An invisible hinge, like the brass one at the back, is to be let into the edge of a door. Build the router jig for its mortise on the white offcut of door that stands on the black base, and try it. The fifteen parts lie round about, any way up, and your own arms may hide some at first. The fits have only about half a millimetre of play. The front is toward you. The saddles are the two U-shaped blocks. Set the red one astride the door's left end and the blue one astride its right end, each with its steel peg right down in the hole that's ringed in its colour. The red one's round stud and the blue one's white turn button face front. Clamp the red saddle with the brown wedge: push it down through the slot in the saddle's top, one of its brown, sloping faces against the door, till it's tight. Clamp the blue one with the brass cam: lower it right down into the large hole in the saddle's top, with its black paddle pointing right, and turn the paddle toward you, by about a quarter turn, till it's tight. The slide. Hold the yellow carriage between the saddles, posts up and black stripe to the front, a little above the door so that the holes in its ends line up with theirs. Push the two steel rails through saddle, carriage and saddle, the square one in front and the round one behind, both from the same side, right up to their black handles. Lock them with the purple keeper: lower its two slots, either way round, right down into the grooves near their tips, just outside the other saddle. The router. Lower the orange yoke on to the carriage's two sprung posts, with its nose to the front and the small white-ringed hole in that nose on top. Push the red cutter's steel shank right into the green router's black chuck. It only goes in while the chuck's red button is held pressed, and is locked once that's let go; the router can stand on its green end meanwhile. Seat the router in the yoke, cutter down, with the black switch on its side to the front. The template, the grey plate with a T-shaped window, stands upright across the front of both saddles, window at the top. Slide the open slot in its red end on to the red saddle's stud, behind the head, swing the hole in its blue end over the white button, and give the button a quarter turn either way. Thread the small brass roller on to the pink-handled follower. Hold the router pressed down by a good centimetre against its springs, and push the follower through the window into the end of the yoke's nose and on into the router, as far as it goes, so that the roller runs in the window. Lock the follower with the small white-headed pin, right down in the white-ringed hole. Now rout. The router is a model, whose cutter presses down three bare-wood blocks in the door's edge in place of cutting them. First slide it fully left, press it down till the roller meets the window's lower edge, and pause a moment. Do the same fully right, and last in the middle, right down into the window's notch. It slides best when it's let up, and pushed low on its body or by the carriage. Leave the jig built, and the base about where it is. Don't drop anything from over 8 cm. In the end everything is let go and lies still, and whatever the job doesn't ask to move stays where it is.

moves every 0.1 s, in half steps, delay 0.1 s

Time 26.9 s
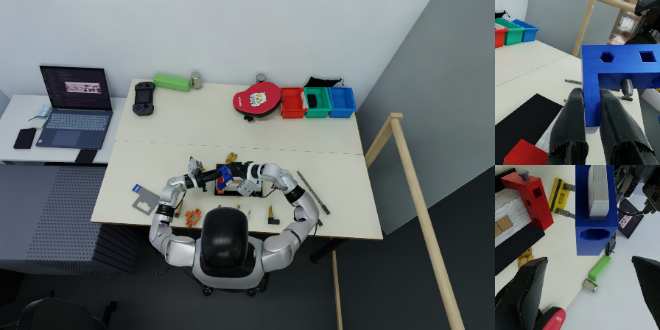C562 R492727366428560534440421511065e558721323 L484735368594495532529468410010e432742309

hold
hold
hold
hold
R488510507500502500474
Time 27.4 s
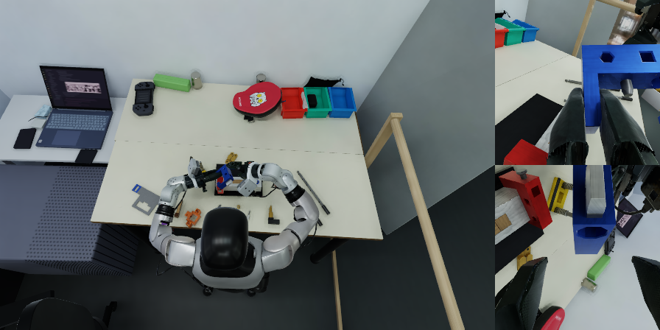C562 R492727366428560534440421511065e558721323 L484735368594495532529468410010e432742309

R478518511500502500474
R475522513500502500486
R481520513
R484518511
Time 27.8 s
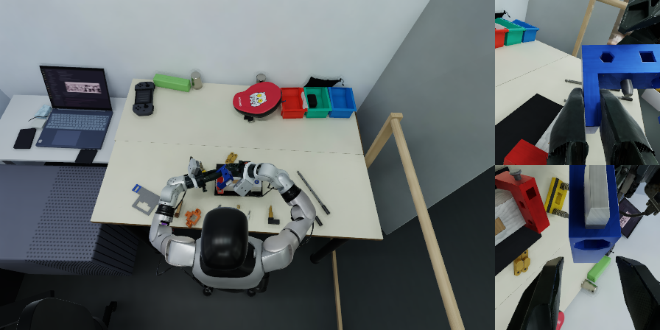C562 R489729367428560535440421511040e555723324 L484735368594495532529468410010e432742309

R488512509
R490510506
R488510507
R488512507
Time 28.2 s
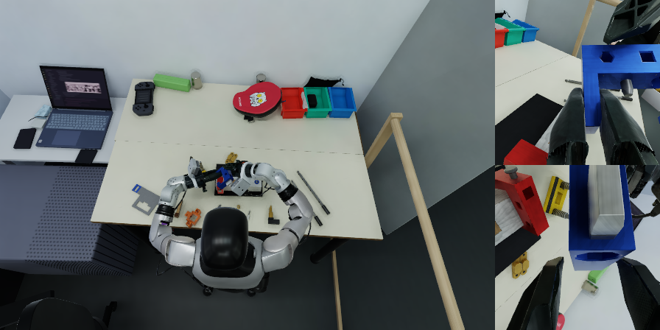C562 R487731369428560535440421511040e553723325 L484735368594495532529468410010e432742309

R486512507
R490508504
R494504502
hold
